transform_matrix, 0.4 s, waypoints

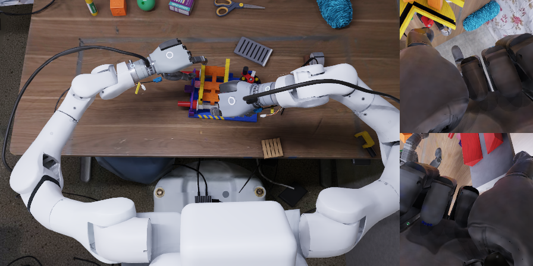R 358 -49 299, 41 -10 -91, -21 -98 1, 76, tips -67 -126 232, -67 -217 231, -25 -142 130, -7 -151 124, 12 -154 121. L 514 47 236, 30 -49 -82, 53 -63 57, 35, tips -55 143 227, -55 187 228, -20 146 129, -1 148 123, 18 153 118. Camera -14 54 1279, 29 -1 -96, -2 -100 0
right matrix: 0.887 -0.210 0.410 0.358 -0.187 -0.978 -0.097 -0.049 0.422 0.009 -0.907 0.299; gripper: 0.076; thumb: -0.067 -0.126 0.232; index: -0.067 -0.217 0.231; middle: -0.025 -0.142 0.130; ring: -0.007 -0.151 0.124; little: 0.012 -0.154 0.121
left matrix: 0.793 0.529 0.302 0.514 0.605 -0.628 -0.489 0.047 -0.070 0.570 -0.818 0.236; gripper: 0.035; thumb: -0.055 0.143 0.227; index: -0.055 0.187 0.228; middle: -0.020 0.146 0.129; ring: -0.001 0.148 0.123; little: 0.018 0.153 0.118

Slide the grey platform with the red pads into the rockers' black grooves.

right matrix: 0.912 -0.114 0.394 0.348 -0.113 -0.993 -0.027 -0.005 0.395 -0.020 -0.919 0.260; gripper: 0.033
left gripper: 0.038
